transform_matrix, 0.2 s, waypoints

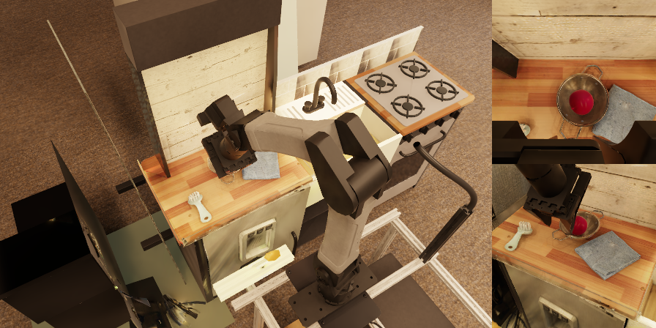R 361 55 65, 50 -1 -86, 0 -100 1, 52. Camera -165 321 860, 53 -31 -79, -50 -86 0
matrix: 0.864 -0.002 0.503 0.361 0.003 -1.000 -0.009 0.055 0.503 0.010 -0.864 0.065; gripper: 0.052

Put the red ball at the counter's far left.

matrix: 0.783 0.091 0.615 0.382 0.075 -0.996 0.052 0.034 0.618 0.006 -0.787 0.078; gripper: 0.056
